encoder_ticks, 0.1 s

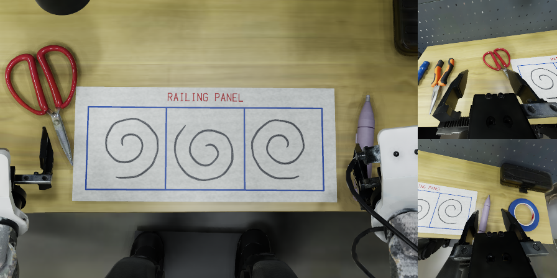R joints -5 -17 -2 1 2 25 8, 257 -209 79, 75 1 -67, 16 -97 16, 48. L joints -17 13 10 56 -1 -32 -5, 270 240 58, 89 8 -44, 1 -99 -15, 83. Camera 152 6 849, 15 -1 -99, 2 -100 1
1996,1851,2030,2061,2069,2338,2136,48,1859,2199,2161,2683,2037,1681,1988,83

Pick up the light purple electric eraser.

2009,1844,2076,1971,2028,2480,2106,48,1859,2199,2161,2683,2037,1681,1988,83
